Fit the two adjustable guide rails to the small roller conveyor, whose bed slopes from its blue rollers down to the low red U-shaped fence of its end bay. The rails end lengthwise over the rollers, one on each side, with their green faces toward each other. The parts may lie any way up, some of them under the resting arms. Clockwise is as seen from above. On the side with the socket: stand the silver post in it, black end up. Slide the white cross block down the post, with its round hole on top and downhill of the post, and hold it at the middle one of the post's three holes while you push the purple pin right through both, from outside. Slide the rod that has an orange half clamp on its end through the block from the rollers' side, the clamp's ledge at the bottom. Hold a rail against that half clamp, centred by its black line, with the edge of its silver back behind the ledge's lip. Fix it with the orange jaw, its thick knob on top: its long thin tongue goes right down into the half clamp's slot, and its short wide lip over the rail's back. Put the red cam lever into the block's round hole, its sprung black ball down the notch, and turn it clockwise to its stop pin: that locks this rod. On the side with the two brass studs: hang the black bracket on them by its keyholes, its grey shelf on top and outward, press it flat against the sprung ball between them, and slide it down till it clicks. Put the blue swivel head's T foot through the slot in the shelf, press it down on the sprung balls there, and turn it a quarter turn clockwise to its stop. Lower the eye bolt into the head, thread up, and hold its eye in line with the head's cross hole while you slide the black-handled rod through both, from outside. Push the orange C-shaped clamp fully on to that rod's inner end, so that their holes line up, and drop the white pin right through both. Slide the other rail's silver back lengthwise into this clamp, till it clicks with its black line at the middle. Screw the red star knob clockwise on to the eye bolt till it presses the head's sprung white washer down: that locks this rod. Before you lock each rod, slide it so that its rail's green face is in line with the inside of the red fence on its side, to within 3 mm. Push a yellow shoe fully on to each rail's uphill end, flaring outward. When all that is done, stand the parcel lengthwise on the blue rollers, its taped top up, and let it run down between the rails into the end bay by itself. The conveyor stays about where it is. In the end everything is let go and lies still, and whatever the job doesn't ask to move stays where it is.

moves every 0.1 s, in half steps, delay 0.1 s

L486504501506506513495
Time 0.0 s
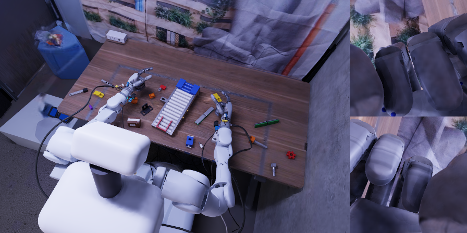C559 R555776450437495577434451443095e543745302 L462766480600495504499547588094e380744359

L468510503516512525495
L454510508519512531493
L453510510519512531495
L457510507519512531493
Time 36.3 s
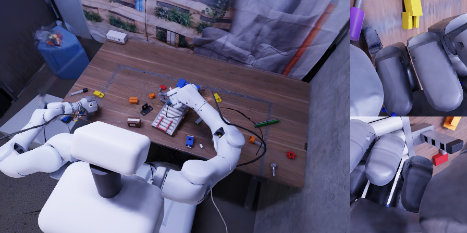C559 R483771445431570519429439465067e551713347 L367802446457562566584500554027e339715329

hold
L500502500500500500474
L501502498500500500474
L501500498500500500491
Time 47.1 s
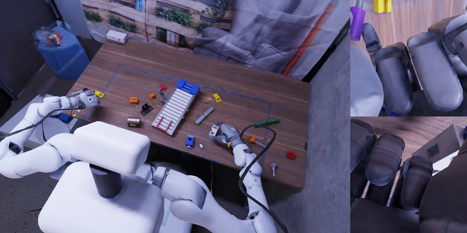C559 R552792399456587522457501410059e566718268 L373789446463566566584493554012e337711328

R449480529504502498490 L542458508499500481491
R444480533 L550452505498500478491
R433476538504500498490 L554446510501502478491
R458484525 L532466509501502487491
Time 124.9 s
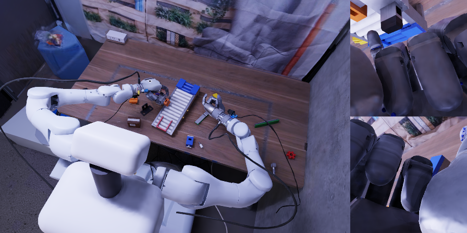C559 R551767445515490598599497485052e571718306 L480775444529596501548484586044e359699386

R555498508496520507500
R566494510495526509500
R559496506495522509500
R555498501495520509500
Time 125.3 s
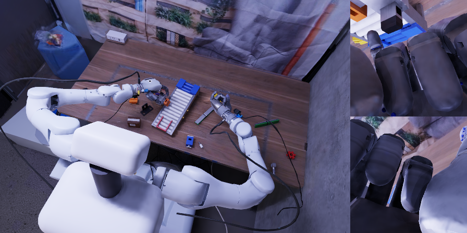C559 R562766447530494595596502471052e572717305 L480775444529596501548484586044e359699386

R564500500495524509500
R556498499494522506500
R556498495493522508500
R564498493492526509500
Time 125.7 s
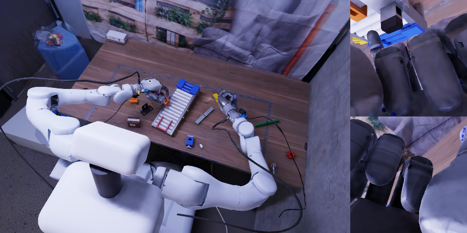C559 R574766447546501589589507454052e573715303 L480775444529596501548484586044e359699386

R555500492493520508500
R550498489492520507500
R562500485491526508500
R549498487492520507500
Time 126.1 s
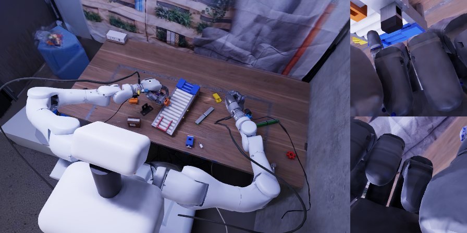C559 R587766446560509580579509440052e574712300 L480775444529596501548484586044e359699386

R548500481492520507500
R557502473488524509500
R544500479492518507500
R542500475491518504500
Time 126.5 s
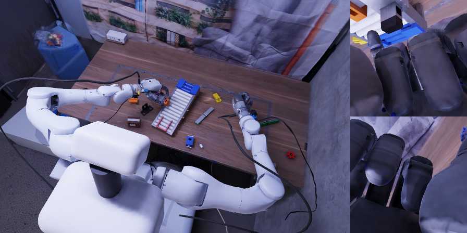C559 R597767442571518569568509427052e576709298 L480775444529596501548484586044e359699386

R550506464486524508500
R543502469490518506500
R537502468488518505500
R542514455484522507500
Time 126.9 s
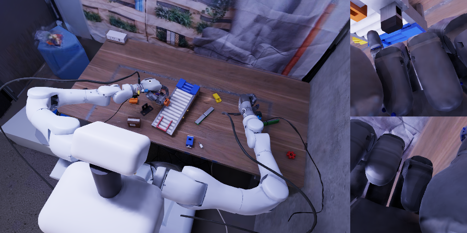C559 R605767436577525558558507419052e577705296 L480775444529596501548484586044e359699386

R534508464488516505500
R530508464488516505500
R532520452483522506500
R528514459485518505500e499500490
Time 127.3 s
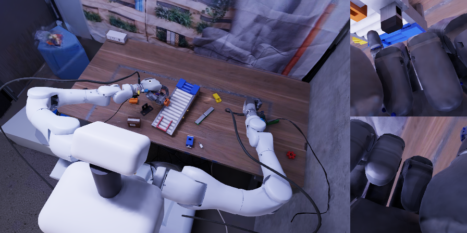C559 R613772427584536541545499410052e579702294 L480775444529596501548484586044e359699386

R523516460486514504500e499504490
R522524450484516507500
R521528447483516506500
R513512473490508501500
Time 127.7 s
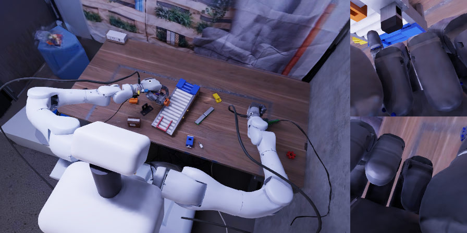C559 R617776419586543529535492407052e579701293 L480775444529596501548484586044e359699386

R507510479493506501500
R508512474492508502500
R508514474492508502500e495514493
R506510481495506501500e495516493
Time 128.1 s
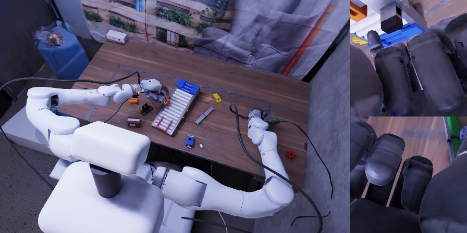C559 R620779412586547519529485405052e579701293 L480775444529596501548484586044e359699386

R505510482496504502500
R505510482495504501500
R507508483495504501500
R506506485496504500500
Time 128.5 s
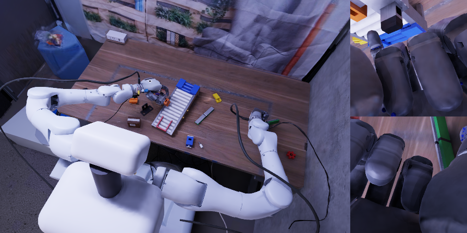C559 R620781409586548515526483405052e578703292 L480775444529596501548484586044e359699386

R507504488496504500500e495516497
R504504489e493520496
R504504493
R503502495
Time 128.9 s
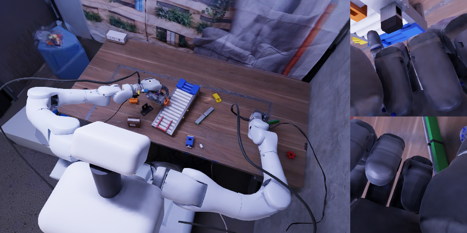C559 R621782407586549512525481405052e577705292 L480775444529596501548484586044e359699386

hold
hold
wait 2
R499512511500500500494
R499522522500500500494
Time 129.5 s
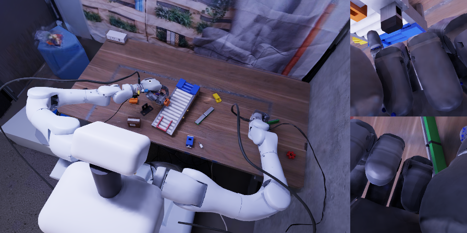C559 R621783407586549512524481405051e577706292 L480775444529596501548484586044e359699386

R495532529500500500493
R496532532500500500495
R493534533499500502493
R496532532500500500495
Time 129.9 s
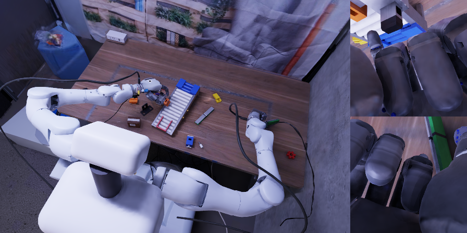C559 R621788412587549512524480405039e575711297 L480775444529596501548484586044e359699386

R498534531500500500493
R499536530
R505532519
R511528509
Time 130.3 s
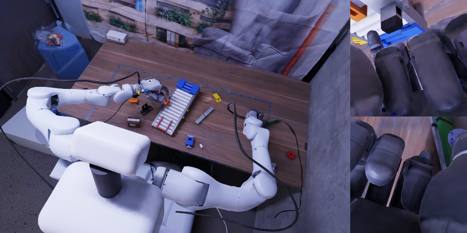C559 R620795418587549512524480405029e572716304 L480775444529596501548484586044e359699386

R513522501
R512518500
R509510500
R506508501
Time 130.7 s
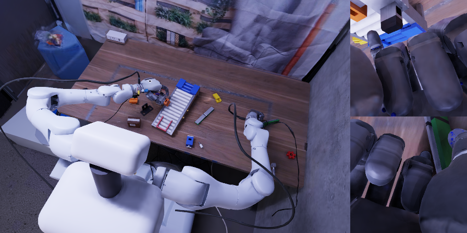C559 R622799418586549512524480405029e571718306 L480775444529596501548484586044e359699386

R502504501
hold
R502500501500500500472
R500500500500500500472
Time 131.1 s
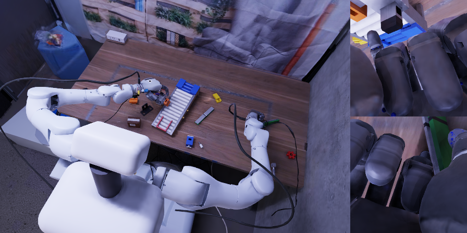C559 R623800418587549512524480405021e571718306 L480775444529596501548484586044e359699386

R500500500500500500491
R500500500500500500491
R500500500500500500491
R500496500
R500494500
R502488501
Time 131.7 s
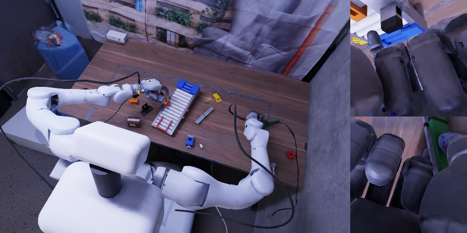C559 R623800418586549512524480405012e571718306 L480775444529596501548484586044e359699386

R502482501
R503472502
R502466504
R502462504
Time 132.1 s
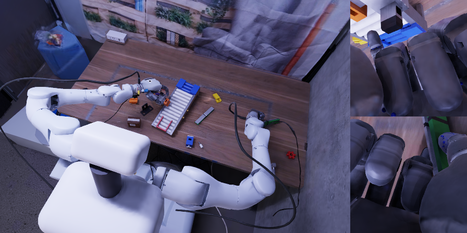C559 R622798418586549512524480405012e572717306 L480775444529596501548484586044e359699386

R502460504
R504472505
R505486503
R502496501
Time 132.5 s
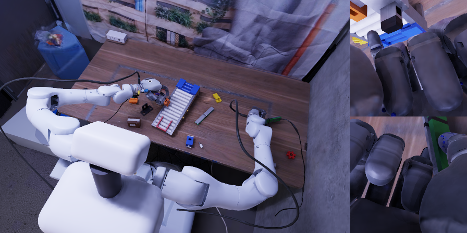C559 R623792418586549512524480405012e573714305 L480775444529596501548484586044e359699386

R502496501
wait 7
L500478504503504502500
L499456511507506504500
L496428523510510506500
L495414529514514508500
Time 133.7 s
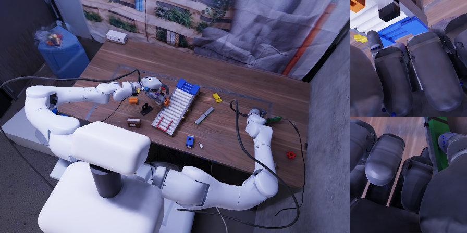C559 R623791418587549512524480405012e573714305 L480770445527596502551484584044e358696387

L489400540519518511500
L483396546523522513500
L473422551522522517500
L467450555520522521500
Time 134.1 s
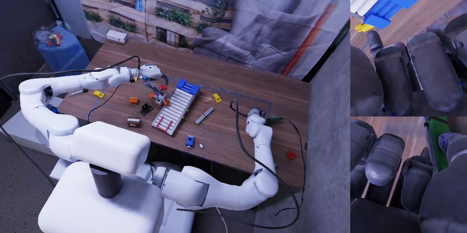C559 R623791418587549512524480405012e573714305 L479755449520597509563480575044e357689388

L458488550518522524500
L454508548517522526500
L456534537510516522500
L463550529508512518500
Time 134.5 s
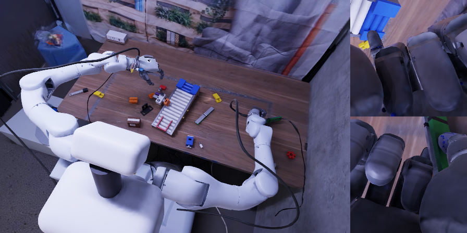C559 R623791418587549512524480405012e573714305 L471752458506598520577483561044e360685391

L465560521505510515500
L470564515502508513500
L471570514502506513500
L473572510502506513500
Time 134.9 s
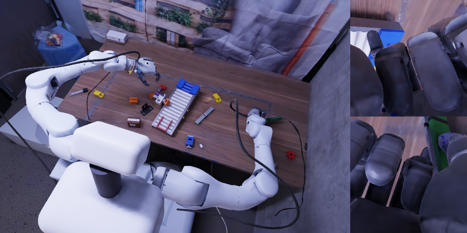C559 R623791418587549512524480405012e573714305 L463762464497597524583489555044e364686394

L474574508501506510500
L477570508500506509500
L482562503500504509500
L487544502501502505500
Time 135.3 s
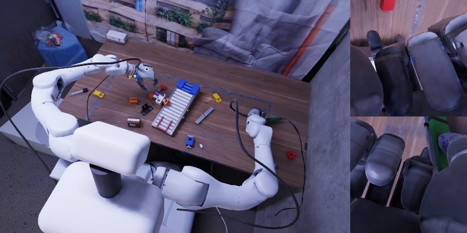C559 R623791418587549512524480405012e573714305 L458776467490596527586495551044e368690396

L490536501501502503500
L489534503500502504500
L490530501
L494524499
